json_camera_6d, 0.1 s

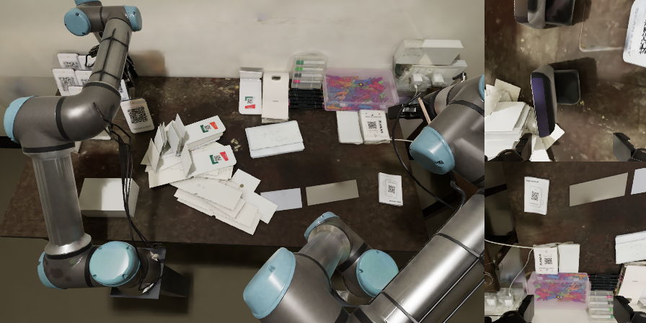R 439 -120 768, 5 -3 100, -100 -3 5, 87. L -433 -317 1167, 30 73 61, -10 -61 79, 88. Camera 1055, -1 -46 -89
{"right": {"position": [0.439, -0.120, 0.768], "rotation": [-0.029, 0.999, 0.027, -0.998, -0.031, 0.053], "gripper": 0.087}, "left": {"position": [-0.433, -0.317, 1.167], "rotation": [-0.949, 0.297, 0.108, -0.102, -0.611, 0.785], "gripper": 0.088}}

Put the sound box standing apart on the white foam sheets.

{"right": {"position": [0.439, -0.120, 0.768], "rotation": [-0.029, 0.999, 0.027, -0.998, -0.031, 0.053], "gripper": 0.087}, "left": {"position": [-0.442, -0.298, 1.160], "rotation": [-0.939, 0.332, 0.085, -0.141, -0.600, 0.787], "gripper": 0.088}}
